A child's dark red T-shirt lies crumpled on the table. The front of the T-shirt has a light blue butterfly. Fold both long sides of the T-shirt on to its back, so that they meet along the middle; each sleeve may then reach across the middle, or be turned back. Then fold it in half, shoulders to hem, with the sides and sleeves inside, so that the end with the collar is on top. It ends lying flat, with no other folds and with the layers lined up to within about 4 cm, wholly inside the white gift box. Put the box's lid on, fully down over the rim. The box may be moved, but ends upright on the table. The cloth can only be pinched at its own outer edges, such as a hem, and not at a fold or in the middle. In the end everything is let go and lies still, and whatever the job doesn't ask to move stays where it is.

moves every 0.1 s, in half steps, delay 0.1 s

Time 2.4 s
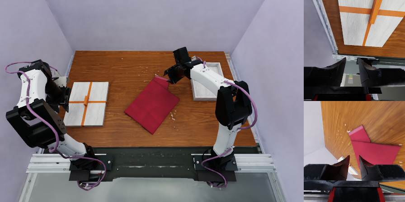C560 R522684394480584551548553431032 L393679336498600501600502506041

R513508540467544524500 L512484489497506495500
R516512533466548522500 L510484491497504495500
R515510531464548521500 L509486494
R515508527466550520500 L507490496
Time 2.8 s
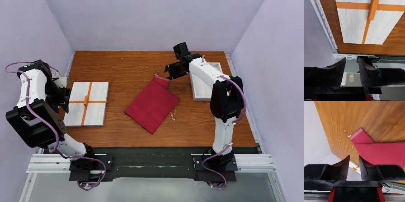C560 R523686400481588543528547416032 L393678334499600500600501504041

R515508527463550519500 L505496497
R518512525463550519500 L504500499
R518516523463550519500
R518524514461550517500
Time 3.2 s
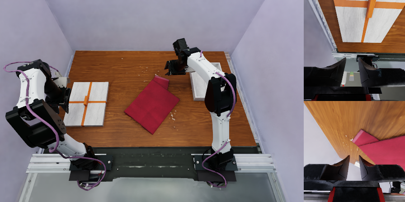C560 R523687406481592535505536407032 L394677334501600499600499504041

R519526510461550517500
R516536507465538510500
R515544501470526503500
R516546496475514500500
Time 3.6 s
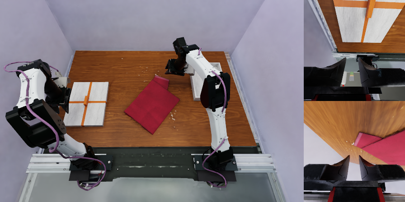C560 R524693410482595525486523404032 L394677334501600499600499503041

R513532493481510498500
R514526491485506497500
R513516493489506498500
R512514497491506498500
